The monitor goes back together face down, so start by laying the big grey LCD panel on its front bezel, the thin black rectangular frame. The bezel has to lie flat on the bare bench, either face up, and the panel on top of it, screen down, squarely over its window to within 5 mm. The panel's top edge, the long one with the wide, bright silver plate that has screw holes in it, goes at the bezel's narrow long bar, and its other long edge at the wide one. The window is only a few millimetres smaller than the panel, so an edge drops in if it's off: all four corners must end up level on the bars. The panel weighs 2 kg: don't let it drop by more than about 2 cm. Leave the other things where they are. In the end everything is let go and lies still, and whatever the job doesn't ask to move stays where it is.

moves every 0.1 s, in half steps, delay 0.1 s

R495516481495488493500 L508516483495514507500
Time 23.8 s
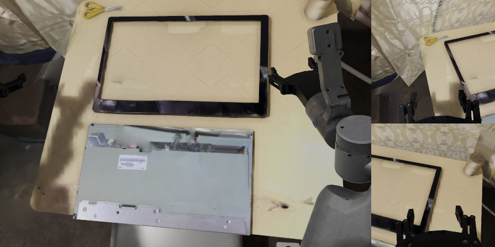C571 R533659328483558580598498521071e524652205 L374661336525557578595499470071e373655215

R488532461488476488500 L515530463490526514500
R489542453485470484500 L516542455489532518500
R489544453485470484500 L517542455489532518500
R491544451483470484500 L516544455487532518500
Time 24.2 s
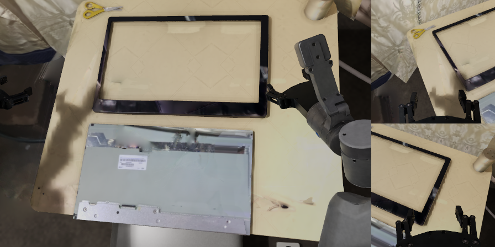C571 R531665321476565572592492538071e532649200 L378666330533564569588506453071e365651211

R489544451483470484500 L516542455487532518500
R491544453485470484500 L513542454487532518500
R491544451486472486500 L515542453489532518500
R491544451485472484500 L514542455489532518500
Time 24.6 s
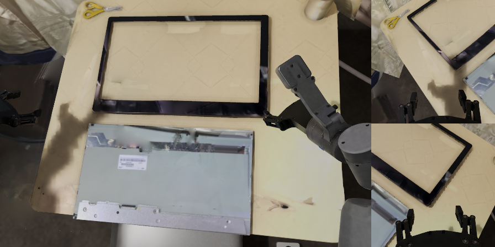C571 R528673312469574559581488558071e542642195 L381674321539574555574511433071e354645209

R489542451485470484500e557450487 L516542455487532518500e437452501
R489542451483470484500e560444493 L516540455487532518500e434446506
R493544451483470482500 L511542454489532520500
R488542449485470484500 L513542454489532518500
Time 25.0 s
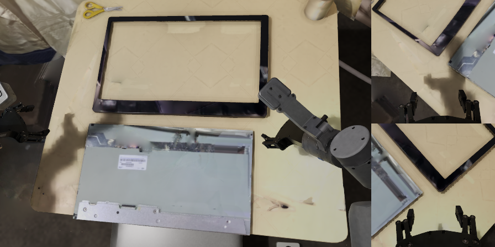C571 R526681302467583544565486575071e552633193 L385682312540583539555513417071e343637210

R491542451486470486500 L515540453487532518500e457456523
R489542451486470486500e546446513 L514538457489532518500e456452529
R491540451485470484500e550442521 L512538458489532520500
R494542448483470482500 L514538457489532518500
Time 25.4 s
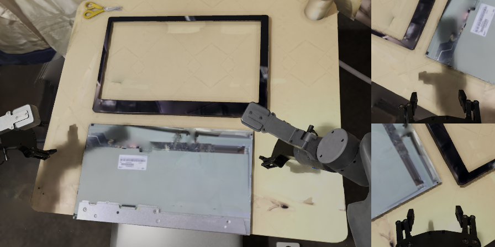C571 R523689293468590529546488588071e560625195 L388690302536591523532511406071e336629214

R489540451485470484500 L516536457488532516500
R490534459488472486500 L512532462490530516500e481470537
R491528465488476490500e525466531 L511526468492524513500e481470537
R492522473493482491500e523466529 L505522477494520513500
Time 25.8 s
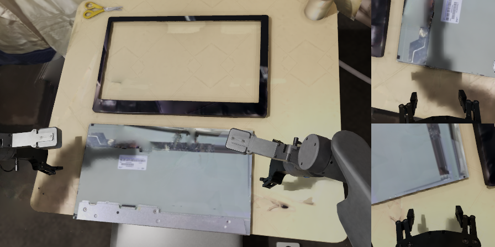C571 R521697283474596513526494596071e565619200 L391697294529595509510506401071e333625220

R502512486497490492500 L504512487497512507500
R498510488495492497500 L506510489497510505500
R498512488495490495500 L504512487497510505500e491482522
R498512486495490495500e509486519 L506510487497510505500e489478524
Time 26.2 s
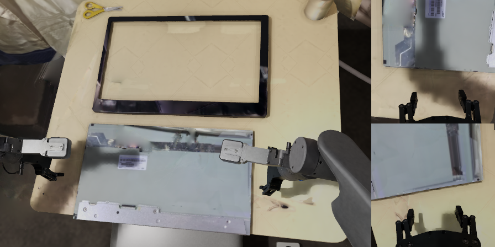C571 R521700280477597508518497598071e567615203 L392700290524597503501503400071e332624224

R496508488497492496500e511482519 L497508492497508507500
R501506492497494496500 L501508492497506505500
R499508492497494496500 L503508491499506504500
R499508492497494496500 L503508491499508504500e494486517
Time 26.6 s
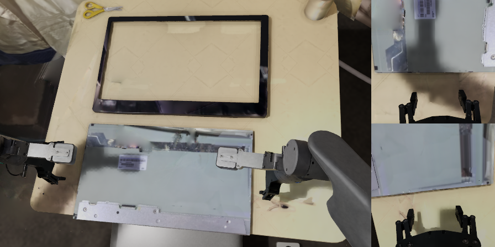C571 R520702277480598504512498599071e568613206 L393702288521598500495501400071e332621228

R497508490498494498500e504490514 L505508491496508503500e493482521
R497504494e506490511 L498504498
hold
hold
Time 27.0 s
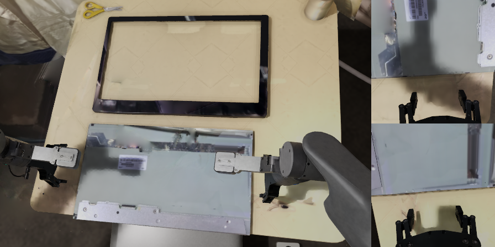C571 R520703276481598502509500600071e569613208 L394703287519598498491499400071e331620230

hold
R494522501498500488500 L504524501502500512500
R488540500497500480500 L509542503503500520500
R473540498498500484500 L520542497500502516500
R484520500499500492500 L512522498500500510500
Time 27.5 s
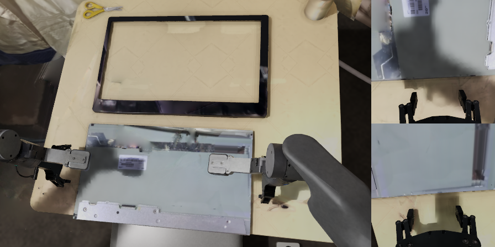C571 R519708276491600501509500600071e567617210 L394709287510599500491500400071e334623233

R488518500499500496500e497504523 L510518497499500506500e506496525
R494522503499502494500e498502525 L506522499501500506500e504492528
R498516500 L500516502
R492508503 L508508501
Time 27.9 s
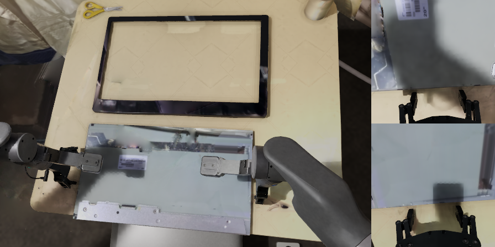C571 R517712276495600500509500600071e565620214 L396713287505600500491500400071e336624237

R490506501 L512506500
R486504500 L512502498
R486500500e502496514 L512500498e500490516
R490500500e504490516 L510498499e498486516
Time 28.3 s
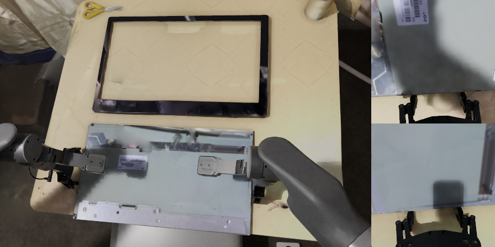C571 R515714276496600501509500600071e564621215 L397714287505600500491500400071e337625238

R486498500501496504500 L514496498499504496500
R482496499501496504500 L518496495499504494500
R479496497499498506500 L519496493497504494500
R479496497 L519496493
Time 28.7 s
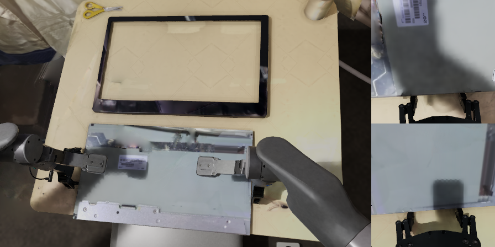C571 R515714276496600501509500600071e565620217 L397714287505600499491500400071e336623240

R479496497 L519496493
R479496497 L519496493
R481496497 L519496493
R481496497 L519496493
R479496497 L519496493
R479498497 L519496493
R481498497 L519496493
R481496497 L519496493
R479496497 L519496493
R479498497 L519496493
R481498497 L519496493
R481496497 L519496493
R474498486 L514496486
R466498475 L509494476
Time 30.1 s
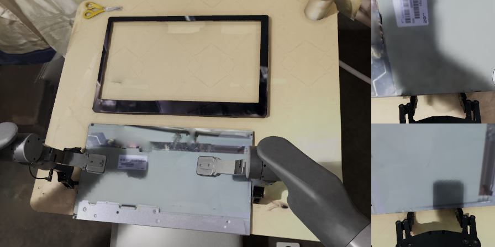C571 R515713276495600501509500600071e565620216 L397714287505600499491500400071e336623240

R455498454499500504500 L498496462499506496500
R451498441 L493498453497506496500
R458498452497500507500 L500498462495506497500
R461498457497500507500 L503498465497504494500
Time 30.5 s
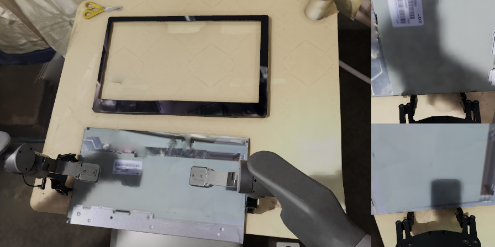C571 R511713269496600502510499599071e565619214 L393714282504600500489500401071e333620236

R462498459 L503496467499506494500
R459498458497500507500 L501498464495506495500e486480488
R464498463 L505498469497504494500
R470498474 L511496478
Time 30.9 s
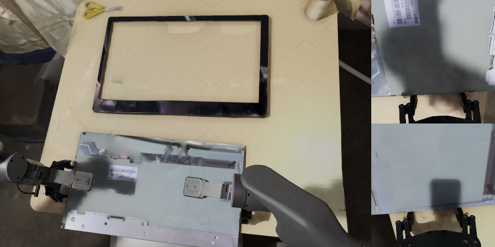C571 R508713264496600502512499599071e566619212 L390714278505600500488501401071e330617233

R472498478 L513498478497504496500
R472498478 L513498478497504496500
R470498476 L513498476495504497500
R472498476 L513498478495504495500
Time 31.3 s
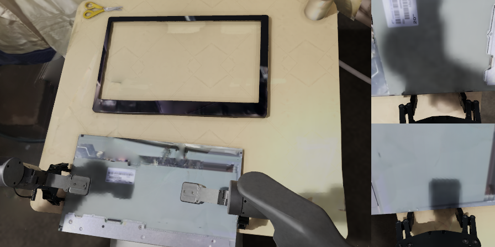C571 R506713261496600502512499599071e566619210 L389713276505600500487501401071e329615232

R470498478497500505500 L513498478497504494500
R470496478 L513498480497504496500
R471496480499498506500 L513498480497504496500
R473496484499498506500 L516498483497502494500
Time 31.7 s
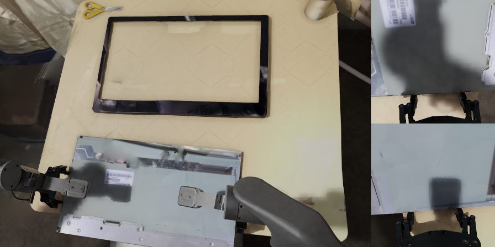C571 R505713258496600502513499599071e565620210 L388713274505600500486501401071e328614231

R476496487497498507500 L518498485497502494500
R478496491497498507500 L520498487497502494500
R478496491497498507500 L521498489497504494500
R478496491499498506500 L521498489497504494500
R478496491499498506500 L521498489497502496500
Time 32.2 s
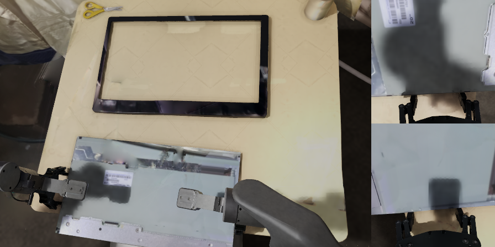C571 R504713258496600502513499599071e565620209 L387714274505600500486501401071e328613230

R478496491497498505500 L521498489
R478496491497498505500 L521498489497504494500
R479498493499498506500 L521498489497504494500
R479498495499498506500 L521498489497502494500
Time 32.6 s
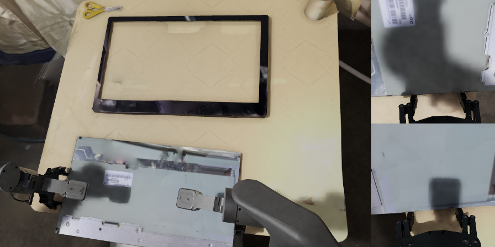C571 R504713257496600501513499599071e565620209 L387714273505600500486501401071e328613230

R479496495499498506500 L521498489497502494500
R479496495499498506500 L521498489497502494500
R479496495499498506500 L521498489497502496500
R478496485499498506500 L519498481497502494500
R475496480499498506500 L520496473497504494500
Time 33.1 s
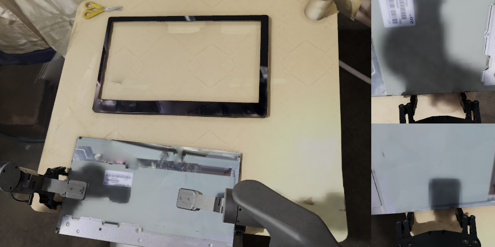C571 R504713257496600502513499599071e565620209 L387714273505600500487501401071e328613230

R474496476497498507500 L520496469495504495500
R477496479497498507500 L522498474495504495500
R477496479497498507500 L522498474497504494500
R476496477497498507500 L522498472497502494500
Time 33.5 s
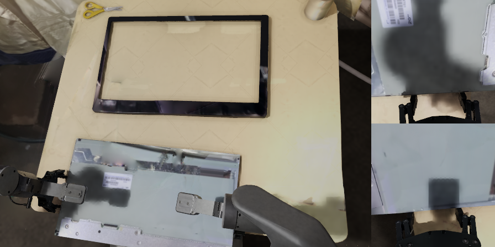C571 R504713255496600502513499599071e566619208 L387713271505600500486501401071e327612229

R476496477497498507500 L522498470495502495500
R476496477497498507500 L524498470495504495500
R477496481497498507500e494508487 L525498476497504494500
R478496487497498505500e494510489 L523498480497504492500
